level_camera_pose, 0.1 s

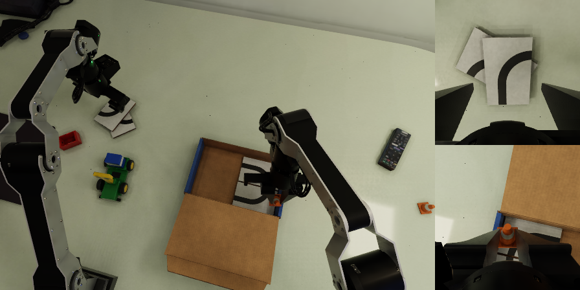R 137 677 111, 0 92 -39, -100 2 3, 20. L -317 704 396, -1 100 0, -84 -1 54, 87. Camera 771, -1 94 35, 100 1 0
R534669278500592461400502503020 L421676349499600500416499554087

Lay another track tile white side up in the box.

R532670278501591459400501501001 L421676349500600500416500554087
